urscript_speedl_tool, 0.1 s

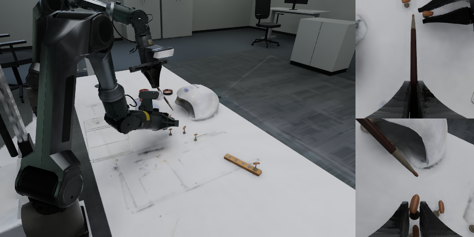R -31 404 681, 55 45 70, 83 -20 -52, 10. L -82 305 779, 20 95 -23, -72 -1 -69, 6. Camera 458, 0 50 87, 100 0 0

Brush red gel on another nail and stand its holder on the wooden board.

speedl(in_tool([0.002, 0.001, 0.003, 0.00, 0.00, 0.00]), a=5) # right
rq_move(245) # right
speedl(in_tool([0.000, 0.006, 0.002, 0.00, 0.00, 0.00]), a=5) # left
rq_move(255) # left
